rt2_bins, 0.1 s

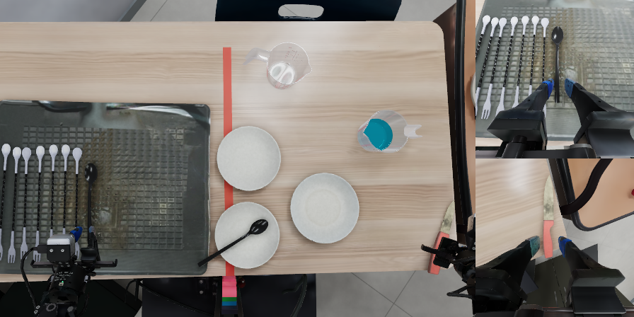R 167 -496 57, 18 -27 -95, -28 -94 21, 32. L 196 307 40, 74 1 -68, 1 -100 0, 20. Camera 295 11 857, 7 -4 -100, 1 -100 4

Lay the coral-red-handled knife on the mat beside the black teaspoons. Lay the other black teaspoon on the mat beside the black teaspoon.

0 128 128 128 128 128 128 165 126 128 134 128 129 128 199
